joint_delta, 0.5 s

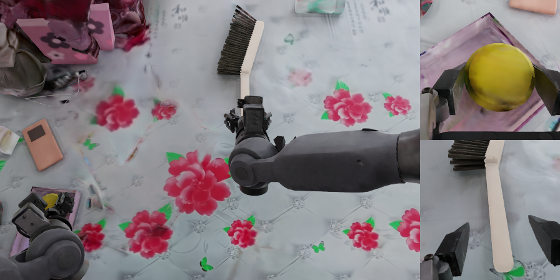R joints -131 -69 80 105 141 18 57, 610 -40 81, 77 1 -64, 1 -100 0, 66. L joints 81 16 -16 -137 -123 -29 -71, 353 472 45, 49 53 -69, 73 -68 0, 63. Camera 154 2 855, 43 6 -90, 3 -100 -6

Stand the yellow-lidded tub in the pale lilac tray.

R460485487468481517485499 L476511519494486500506525
